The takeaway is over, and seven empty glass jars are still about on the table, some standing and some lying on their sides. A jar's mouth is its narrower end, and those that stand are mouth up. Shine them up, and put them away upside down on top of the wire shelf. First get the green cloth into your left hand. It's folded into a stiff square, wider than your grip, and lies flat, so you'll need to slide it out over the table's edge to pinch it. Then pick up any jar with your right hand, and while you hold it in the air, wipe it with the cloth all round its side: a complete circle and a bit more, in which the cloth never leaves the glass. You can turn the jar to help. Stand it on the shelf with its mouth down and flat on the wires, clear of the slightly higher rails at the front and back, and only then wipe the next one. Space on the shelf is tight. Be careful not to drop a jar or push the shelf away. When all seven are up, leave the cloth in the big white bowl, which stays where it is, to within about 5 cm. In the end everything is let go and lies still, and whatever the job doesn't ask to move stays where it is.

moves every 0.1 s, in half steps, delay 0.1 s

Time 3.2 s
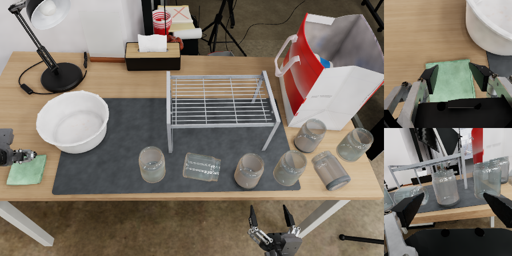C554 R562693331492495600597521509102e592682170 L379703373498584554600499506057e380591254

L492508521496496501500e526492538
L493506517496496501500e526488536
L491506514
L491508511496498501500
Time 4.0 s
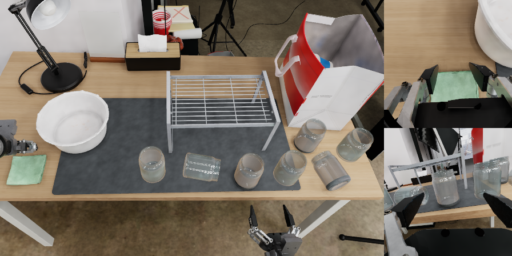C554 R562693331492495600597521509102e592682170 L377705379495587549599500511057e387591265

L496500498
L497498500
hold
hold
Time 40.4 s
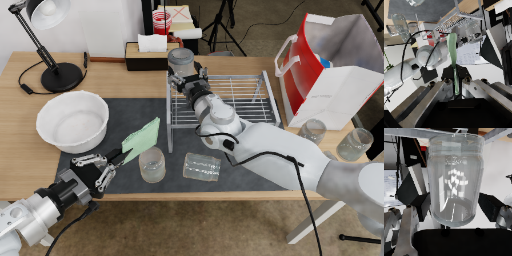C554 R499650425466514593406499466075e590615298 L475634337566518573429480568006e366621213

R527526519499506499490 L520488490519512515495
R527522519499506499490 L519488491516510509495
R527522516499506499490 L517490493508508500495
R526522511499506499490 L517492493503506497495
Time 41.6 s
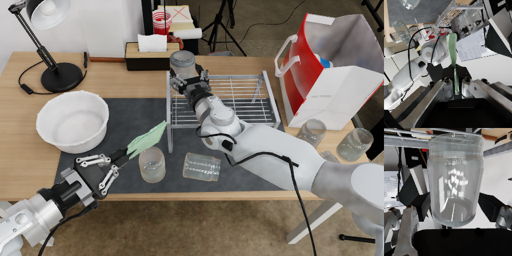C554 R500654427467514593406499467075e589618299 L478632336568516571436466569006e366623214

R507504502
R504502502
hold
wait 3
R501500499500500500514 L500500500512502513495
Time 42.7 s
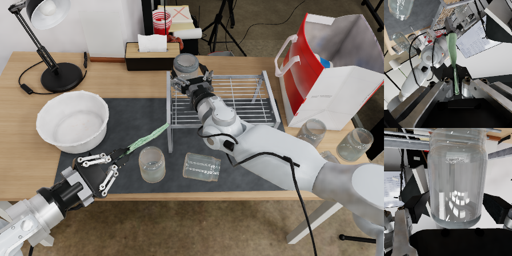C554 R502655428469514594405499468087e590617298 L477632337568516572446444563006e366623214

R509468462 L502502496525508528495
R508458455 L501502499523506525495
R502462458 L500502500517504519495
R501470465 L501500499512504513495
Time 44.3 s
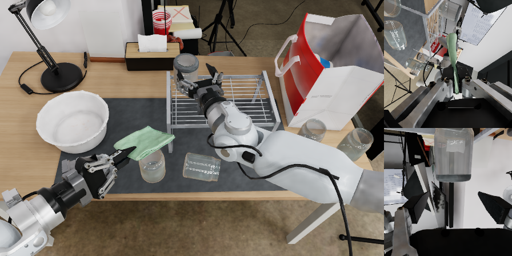C554 R507642413469514594405499469087e602610292 L477632336568517571479411541006e366622214

R497498497
R497498497
hold
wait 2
R493512480507498505514
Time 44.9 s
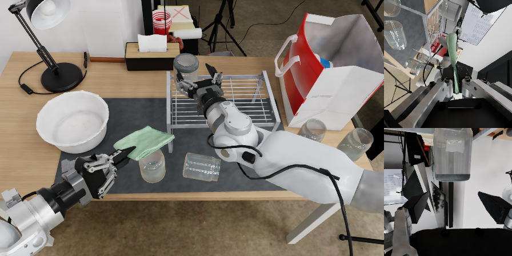C554 R507642413468514594405499468087e602610292 L477632336568517571479411541006e366622214

R487524458512496511514
R481550439511496512510
R480554435509496510500
R477554432509494510500
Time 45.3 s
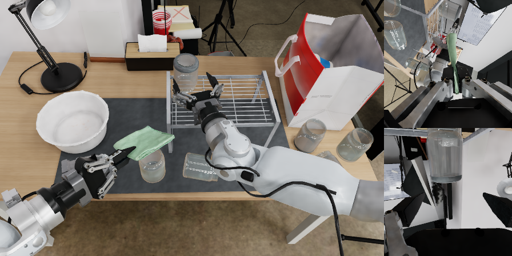C554 R505645405467503594406495467100e604615291 L477632336568517571479411541006e366622214

R486540454505496509500
R486542454502496506500e506544495
R485536447505498506500e506552492
R481552437504498507500
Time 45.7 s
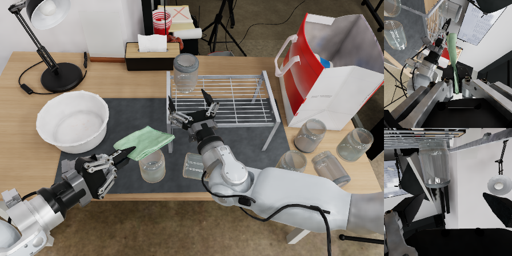C554 R502652395464496593407492464101e605622290 L477632336568517571479411541006e366622214

R481536455502496506500
R481538455e502546490
R482538447503500503500e502558487
R481550437
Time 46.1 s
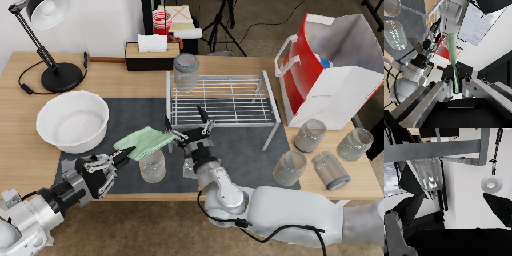C554 R499658385464492593408491463101e606631289 L477632336568517571479411541006e366622214

R481538455
R481534455496500501500e498542489
R482538447496502498500e498552486
R477550435493502498500
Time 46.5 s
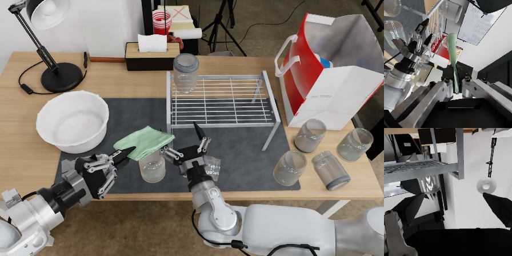C554 R496665376465492593407490464101e605639287 L477632336568517571479411541006e366622214

R481534455
R479534455492500497500
R483540448488504492500e489534494
R471546435486502491500e483544493
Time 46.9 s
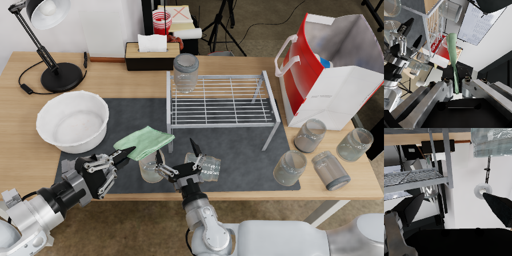C554 R494672367467498595406491467101e603645286 L477632336568517571479411541006e366622214

R480532454492502497500
R480532456490502495500
R482540452489504491500
R473544446486502491500
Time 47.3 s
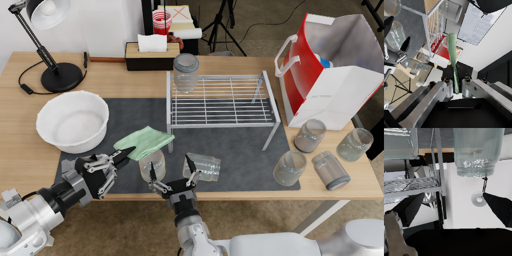C554 R491679357471506595404494471101e600651286 L477632336568517571479411541006e366622214

R478536458489502494500e479542489
R479532473490502495500e481546485
R481534485490502495500
R483528493493502495500
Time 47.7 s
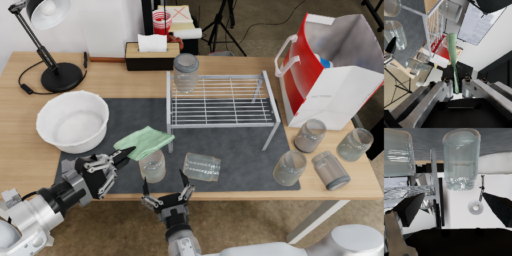C554 R487686350473515595404497473101e596658285 L477632336568517571479411541006e366622214

R489522497495502497500
R490520495495502497500e490534485
R492518497e493538480
R492520497496502498500
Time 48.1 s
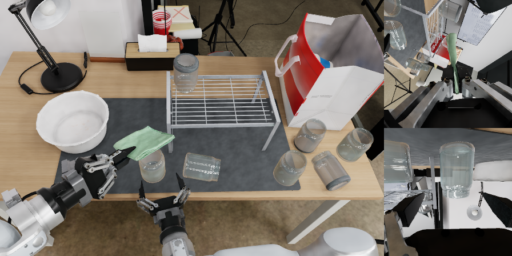C554 R485690349474519595403499474101e593661284 L477632336568517571479411541006e366622214

R492518497
R492514497496502498500
R495512497e494528481
R496506498e498526483
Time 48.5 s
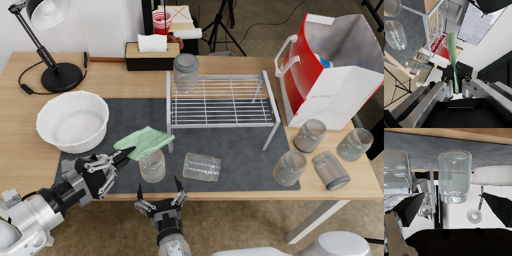C554 R483692349476521595403499475101e591665283 L477632336568517571479411541006e366622214

R499508499
R500504500
R500504500
R499504499
hold
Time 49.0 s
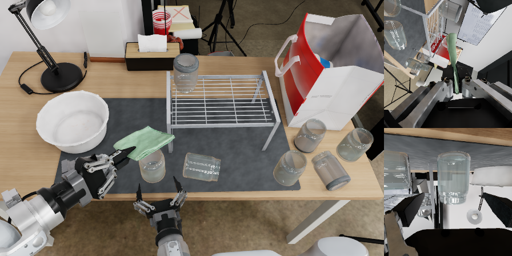C554 R483693348476522595403499476101e591667281 L477632336568517571479411541006e366622214

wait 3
R493504517
R488510535
R487510549
R490506549e487512498
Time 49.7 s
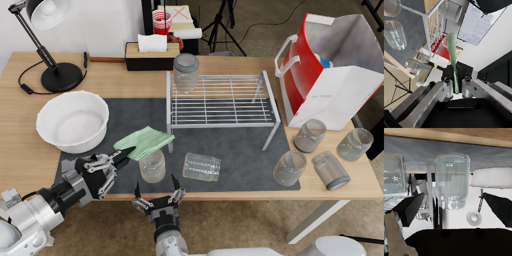C554 R481695352475522594403499475101e589668281 L477632336568517571479411541006e366622214

R493504544e489514494
R497508535
R497506521
R498504515
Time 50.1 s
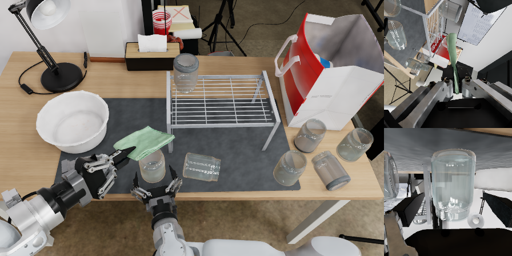C554 R479696360476522595403499475101e587669281 L477632336568517571479411541006e366622214

R496502517
R498500518
R498498518e496508496
R496500517e496508496
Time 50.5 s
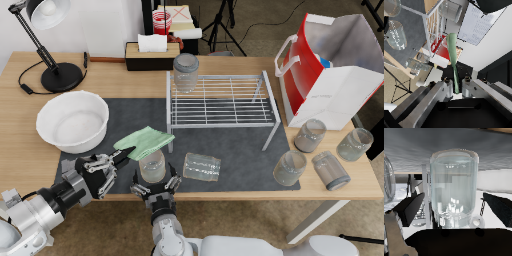C554 R478697363476522595403499475101e586669282 L477632336568517571479411541006e366622214

R498504515
R499504511
R501500507500500500460
R500498503500500500460
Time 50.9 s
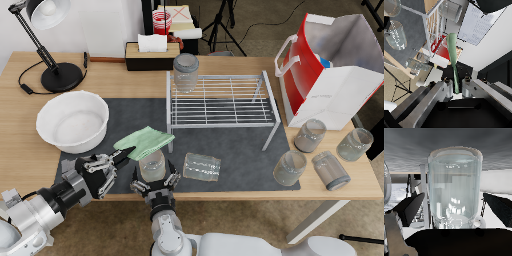C554 R478698365476522595403499475096e585670281 L477632336568517571479411541006e366622214

R500496503500500500460
R501498501500500500460
R501498501500500500460
R501498501500500500460
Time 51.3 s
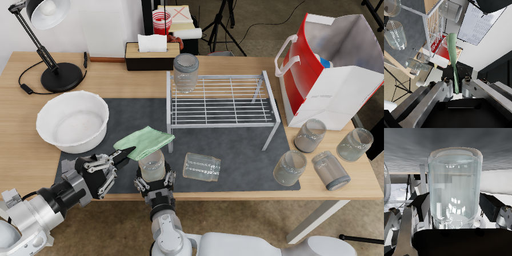C554 R478698365476522594403499475075e585670282 L477632336568517571479411541006e366622214

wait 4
R504470499496500501490
R510444499489500502490
R520430498480500507490
R527436494471500510490
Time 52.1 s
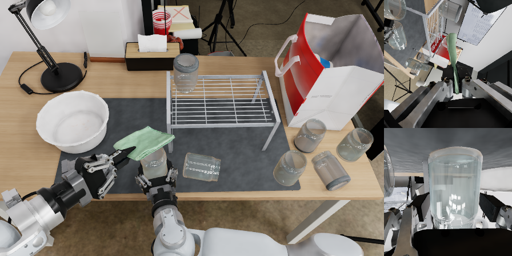C554 R480693365476529592403497476075e587667283 L477632336568517571479411541006e366622214

R534440496468502509490
R533438498468504509490
R533440498468504509490e512478508
R533442498468504509490e511474509
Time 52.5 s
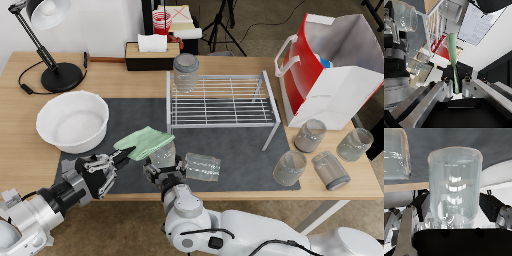C554 R487684363475551582403486479075e593661284 L477632336568517571479411541006e366622214

R535446501467506508490
R537444502468506507490
R538446504468508507490
R539452505468510507490e517424528
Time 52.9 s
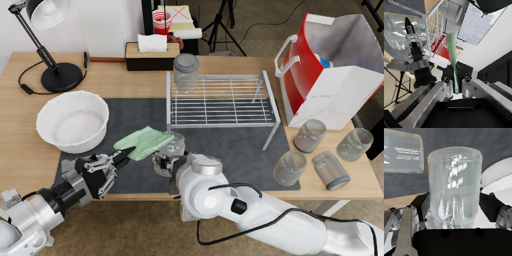C554 R493676361474569567404477487075e594654287 L477632336568517571479411541006e366622214

R538454506468510507490e520412528
R542454511469510504490
R538460509467512505490
R535464509467514505490e515410514
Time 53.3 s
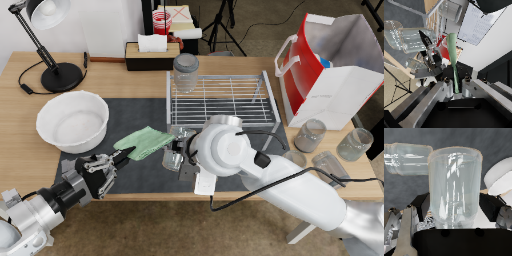C554 R500668360474583549404471499075e597640291 L477632336568517571479411541006e366622214

R536468508467516505490e519398510
R540470512470516505490
R535478512470518505490
R532484509470520505490e503420500
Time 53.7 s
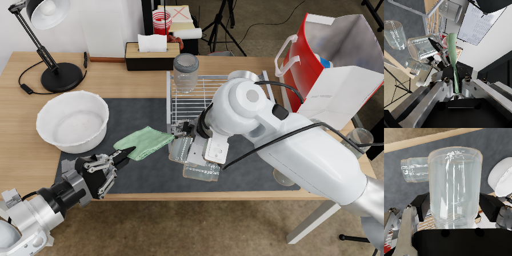C554 R506662360473591530407467516075e599624294 L477632336568517571479411541006e366622214

R529490512470522505490e499424501
R530492516471524504490
R520500514473526506490
R511504509473526506490
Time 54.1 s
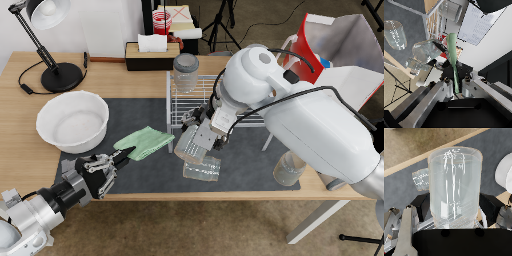C554 R510661360472595514412469536075e598611294 L477632336568517571479411541006e366622214

R496494498473526506490e477444504
R484480491474526504490
R457458476482520500490
R436446461486514499490e456428505
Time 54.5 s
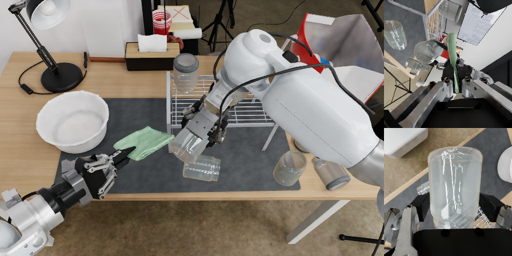C554 R507658358469595501422474557075e594602295 L477632336568517571479411541006e366622214

R439448461493506498490e462432499
R456460475
R481482488
R491494492e495486497
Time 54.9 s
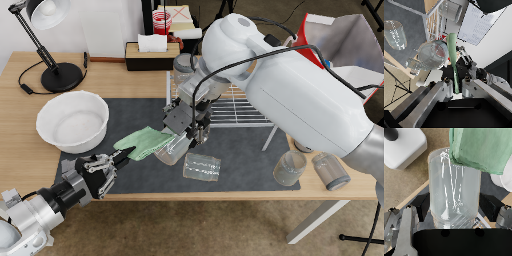C554 R497649352469595498424477561075e587592295 L477632336568517571479411541006e366622214

Re500490497
hold
hold
hold
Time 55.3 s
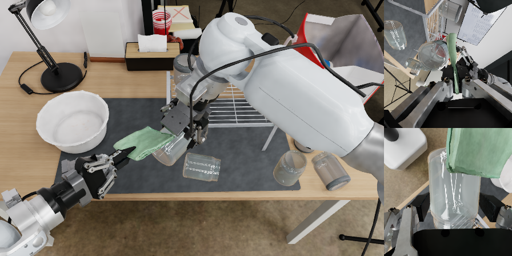C554 R496649351470595497424477561075e587591295 L477632336568517571479411541006e366622214

hold
R494488502502500506490
R490476506506500510490
R498478504506500513490 L500500500492498491495
R503484500506498513490e530472476 L500504500484496482495
R504486496509494519490e544474469 L500508500469492468495
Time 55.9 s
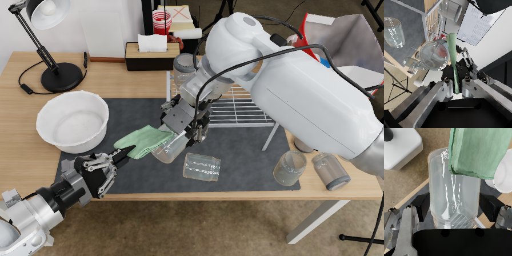C554 R495646351463593500426471560075e591591293 L477631337568515572474414543006e366622214

R512484495511492522490 L501510499456490456495
R510480494510492529490 L503510497448490447495
R505478493508494530490 L504506496447490443495
R500476494507496534490e558526469 L503508497444488443495
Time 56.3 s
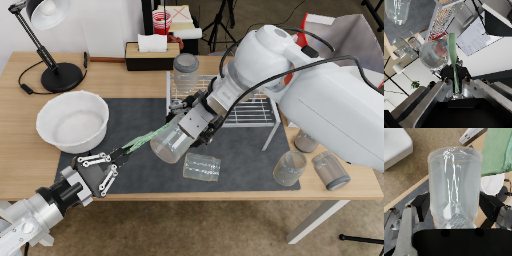C554 R497644351448586504429455554075e602591287 L477631337568515572445445563006e366622214

R499474496507498534490 L504508496444488443495
R500476500507502534490 L507506493445490442495
R496474501505504536490 L507506493445490442495
R494474502505506536490 L509506492445492442495
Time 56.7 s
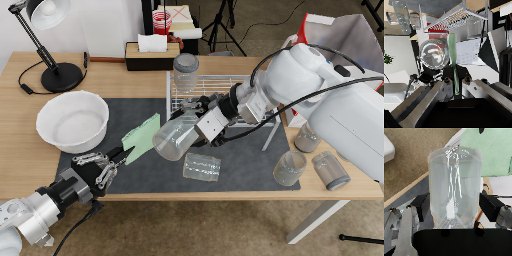C554 R498639350430571507441437550075e613597281 L477631337567515573426502567006e366623214

R491474505505510536490 L510504491445492442495
R490478506505512533490 L510500491445490442495
R490484506505514533490 L509496492448490442495
R487488506507516532490e531548472 L512494492448490442495
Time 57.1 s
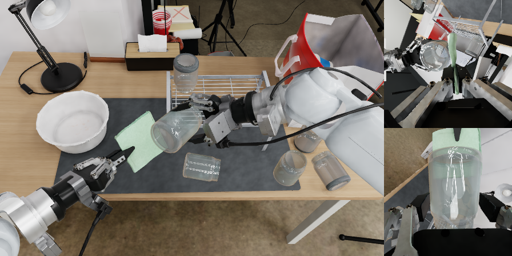C554 R496633352415551516463422551075e621605275 L477632337567516573434558548007e366624214

R488494505508518527490 L509494495448490442495
R484496503508518525490 L507492496450490440495e500500500
R483500505510520523490 L504492496450488440495
R483506505510520520490 L503494497448488442495
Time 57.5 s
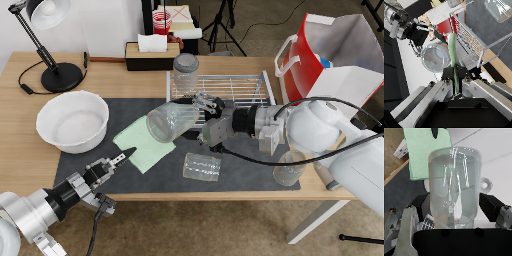C554 R494629356410530532488413548075e626612270 L477632336567515573466593512007e367625214

R483510505510520518490 L503494497447488443495
R481512506513520515490 L503492500448488442495
R483516505518520514490 L501492501448488442495
R483520505519520512490 L499494501448488442495
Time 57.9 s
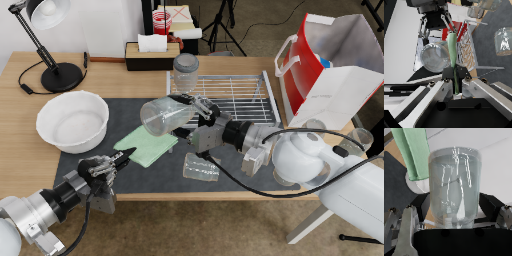C554 R491628359414514549507408538075e628617268 L478632336567516573509595471007e367625214

R481522503519518510490 L497494503448486442495
R482526500521516508490 L498494504448486442495
R484528501524516508490e483550517 L500494503449486443495
R486532499526514509490e479554519 L497492503448486442495
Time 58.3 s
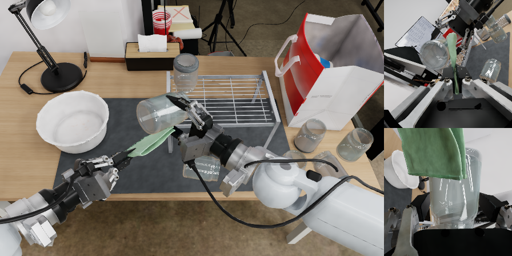C554 R489630362422497562519404519075e626623271 L478632336567516572549564441007e367627214

R487532501526512509490 L496490504448486442495
R491534502528508507490 L495492507449486443495
R496536501529506506490 L494490508449484443495
R501534501531506507490 L493492507448484442495
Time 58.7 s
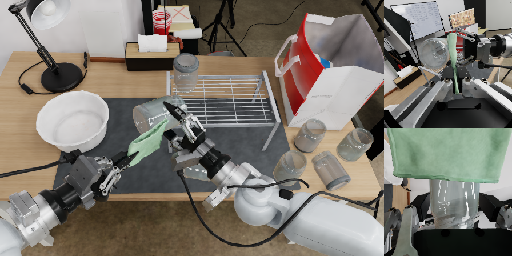C554 R487633362428477565526404495075e621633275 L479632336568517572571510430007e368632214

R503532500531504507490 L491492508448484442495
R506530498531500507490 L488496511447484443495
R507526496531498507490 L490496509448484445495
R510522494531496510490e473548506 L488498511448482445495e508526500
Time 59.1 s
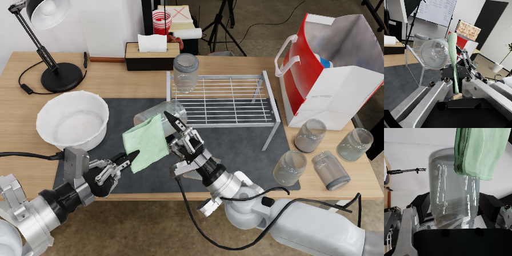C554 R487637361430459558531409473075e616641277 L479631335568517571569453445007e370641214

R512516492529494512490e471546507 L491500508447484443495e508522500
R514512495526492511490 L493504507449486446495
R514506495523492511490 L493504507455486452495
R513504497516494509490 L493504507467490465495
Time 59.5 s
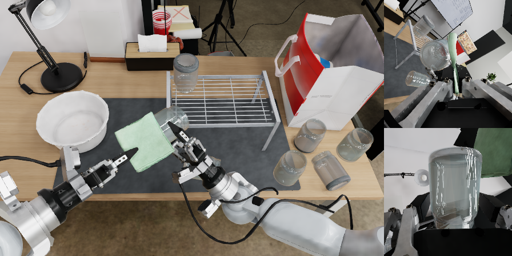C554 R489640358431443544540419458075e610649279 L478631336568516571545414477007e372647214

R510500494514494509490 L494504505472492471495
R509496489515494511490 L494504505469492468495
R509496489516492512490 L494506505466490468495
R507496493511496509490 L494506505480492480495e528556507
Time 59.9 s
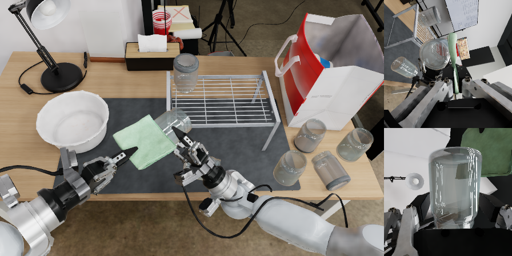C554 R490641356433434534548426452075e606652281 L478631336568516571523403500007e374651214

R506494500e495514497 L496506504492498494495e524548506
R504490499e502510493 L499504501
R503494500 L497506503
R503494500 L499506501
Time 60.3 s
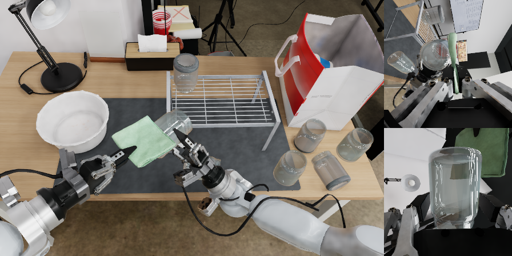C554 R491641356434432532550429451075e604655281 L478631336568516571517402506007e377657215

R503494500 L499506501
R503494500 L499506501
R503494500 L499506501
R501494501 L499506501
R501494501 L499506501
R501496501 L499504501
L499504501
L499506501
L500506500
L500506500
R509516513493500501490 L500506500
R520534528489502502490 L500506500
R531540550477506504490 L500504500e520534504
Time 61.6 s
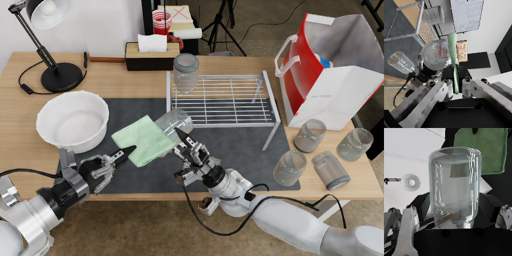C554 R492642357435431533551429452075e604655281 L477631337568517572517402507007e377658215

R533538561466508507490 Le527544506
R523524541476506503490e512514481 L501490499
R516522534476504503490e514514480 L499484501535506530495
R524524548466506507490 L500492500563514565495e495492497
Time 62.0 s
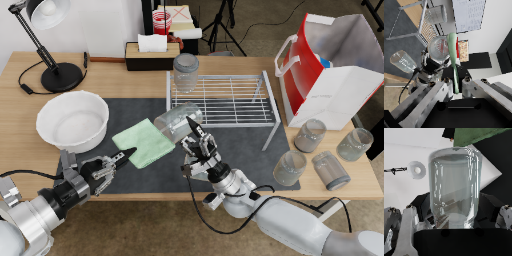C554 R498645368441435548553424462075e605657278 L477632337568517572522402503006e379661216

R531520553463508509490 L504502496568516573495e489482497
R528516550463508509490 L501502499568516573495
R524514548464508511490 L499504499566516575495
R524510548465510512490 L497502503568514573495e468430494
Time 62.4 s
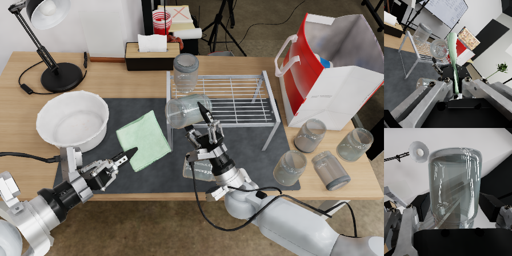C554 R506646380450445567558421478075e608657276 L478631336568517572564438454006e375654215

R524510548465510515490 L496500504569512572495e461406492
R524508548465510515490 L496506504568514573495
R524506548467510514490 L497502505567514572495
R523504547468510515490e493512498 L494494508569512572495
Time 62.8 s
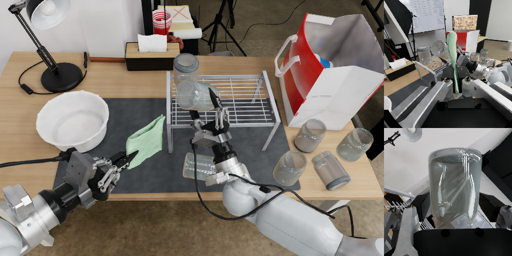C554 R513647392463458583566425492075e609657275 L478632336568517572572508431006e369638213

R523502547471512518490e486516502 L495490507571512571495
R521506548470512521490 L498488507571514571495
R518510548470512521490 L500486506572516569495
R520506546473512521490 L500482506572516569495
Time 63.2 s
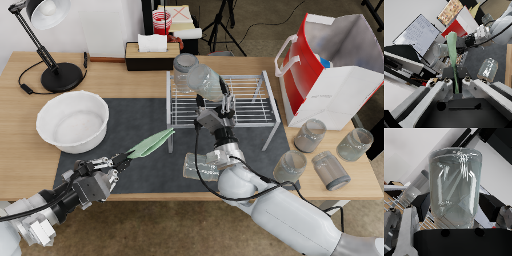C554 R520646403478473594576435499075e606659276 L478633336567518572539574445006e367628213

R518504548476512524490 L500484506572514569495
R523508549476512524490 L502478506574516568495
R521510548479512527490 L508476503574518568495
R521510545480512529490 L508474503574518565495
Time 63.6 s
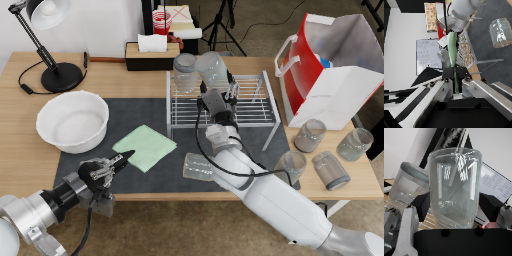C554 R525646412491487599587451501075e600661280 L477635336566519572483598490006e366624213

R516516539483510532490 L511474501574520565495
R516518536487510533490e453528507 L511476498573520567495
R511528528491506535490e456536499 L514474498573520567495
R506538522495502537490 L516476497574522568495
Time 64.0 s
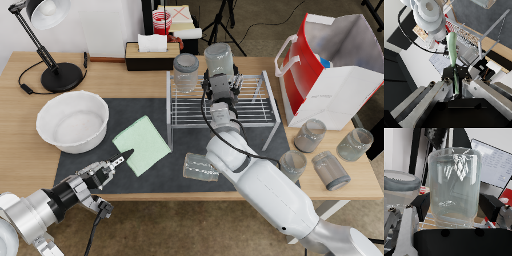C554 R529647420501496600597474498075e591665283 L476635337566518573438567540006e366623213

R504546526497502535490 L519478494573522567495
R500548530497500532490 L517480493564520560495
R495538521497498521490 L519480491542516538495
R496536514498498507490 L519480491531514526495
